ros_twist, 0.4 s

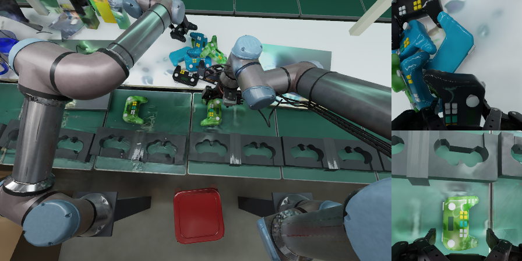R 442 -92 93, -3 16 -99, 5 99 16, 88. L 854 78 101, 7 -37 -93, 45 84 -30, 72. Camera 85 0 757, 33 0 -94, 0 -100 0

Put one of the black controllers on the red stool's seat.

right_twist: {linear: {x: -0.002, y: 0.000, z: 0.000}, angular: {x: 0.00, y: 0.00, z: 0.00}}
right_gripper: {position: 0.088}
left_twist: {linear: {x: -0.051, y: 0.008, z: 0.073}, angular: {x: 0.02, y: 0.00, z: -0.06}}
left_gripper: {position: 0.032}
